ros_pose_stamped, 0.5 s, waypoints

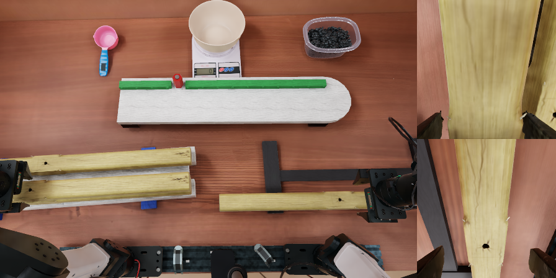R 138 -326 98, 0 18 -98, -100 1 0, 68. L 161 456 134, 0 -2 -100, 100 5 0, 61. Camera 62 22 783, 32 1 -95, -1 -100 -2
right_pose: {position: {x: 0.1378, y: -0.3259, z: 0.0976}, orientation: {x: -0.702, y: 0.706, z: 0.064, w: 0.064}}
right_gripper: {position: 0.0677}
left_pose: {position: {x: 0.1615, y: 0.4563, z: 0.1339}, orientation: {x: 0.691, y: 0.723, z: -0.005, w: 0.007}}
left_gripper: {position: 0.0612}

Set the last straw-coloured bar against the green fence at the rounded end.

right_pose: {position: {x: 0.1363, y: -0.3249, z: 0.0489}, orientation: {x: -0.706, y: 0.702, z: 0.073, w: 0.059}}
right_gripper: {position: 0.0682}
left_pose: {position: {x: 0.1630, y: 0.4606, z: 0.1895}, orientation: {x: 0.691, y: 0.723, z: -0.003, w: -0.001}}
left_gripper: {position: 0.0623}
